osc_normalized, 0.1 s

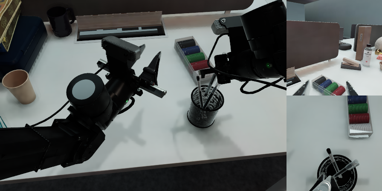R 330 -186 211, 64 17 -75, 16 -98 -9, 8. L 357 -27 258, 74 -65 18, -67 -74 4, 40. Camera -31 35 605, 61 -8 -79, -12 -99 0

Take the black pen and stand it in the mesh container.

[0.006, 0.010, -0.086, 0.001, -0.003, -0.002, 1.00, 0.000, 0.000, 0.000, 0.000, 0.000, 0.000, 0.09]
